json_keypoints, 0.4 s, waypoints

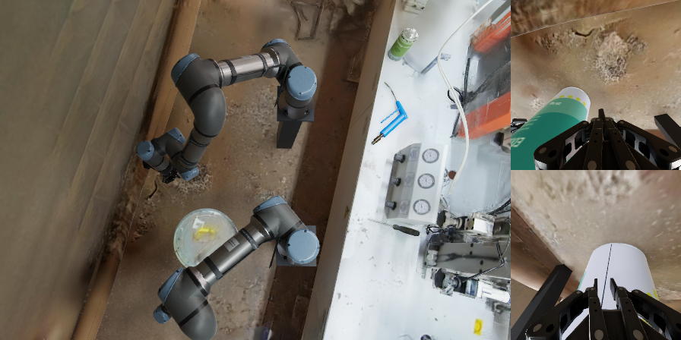R -433 -470 -410, 45 49 -75, -87 44 -23, 27. L -549 8 -223, 23 -18 -96, 38 92 -8, 0. Camera -165 -284 1435, 0 20 -98, 100 2 0
{"right": {"points": [-486.7, -528.3, -319.8, -412.4, -480.4, -404.3, -453.4, -459.4, -415.2]}, "left": {"points": [-577.1, 29.7, -108.5, -545.2, 17.3, -223.9, -552.9, -1.1, -222.3]}}

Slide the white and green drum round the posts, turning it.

{"right": {"points": [-536.4, -505.0, -347.0, -453.3, -479.6, -430.4, -467.1, -467.2, -437.9]}, "left": {"points": [-620.0, -134.4, -166.5, -582.9, -150.1, -280.0, -588.8, -169.1, -277.5]}}
